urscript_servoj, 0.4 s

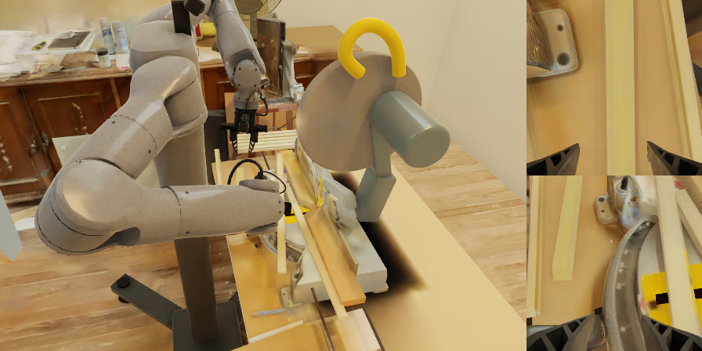R joints 9 29 -49 -135 25 5 44, 174 -164 144, 18 72 -67, 97 -25 0, 24. L joints -26 -31 61 -138 -39 40 -29, 181 157 105, -10 -16 -98, -98 20 7, 35. Camera 24 -890 793, 17 79 -59, 98 -21 0
servoj([0.1545, 0.5071, -0.8576, -2.3607, 0.4290, 0.0866, 0.7721]) # right
rq_move(176) # right
servoj([-0.4590, -0.5344, 1.0670, -2.4095, -0.6822, 0.6993, -0.5014]) # left
rq_move(142) # left

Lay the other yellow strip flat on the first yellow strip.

halt
